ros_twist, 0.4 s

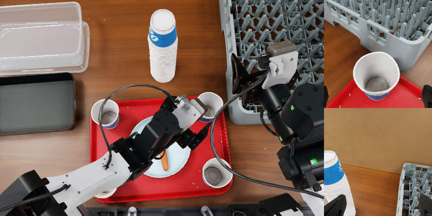R 328 -163 347, 95 26 -19, 26 -97 0, 74. L 265 -64 153, 57 -68 -46, -77 -64 0, 91. Camera 36 30 910, 31 -1 -95, -2 -100 0

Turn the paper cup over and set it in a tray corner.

right_twist: {linear: {x: 0.000, y: 0.000, z: -0.001}, angular: {x: 0.00, y: 0.00, z: 0.00}}
right_gripper: {position: 0.075}
left_twist: {linear: {x: -0.001, y: 0.002, z: 0.000}, angular: {x: 0.00, y: 0.00, z: 0.00}}
left_gripper: {position: 0.092}
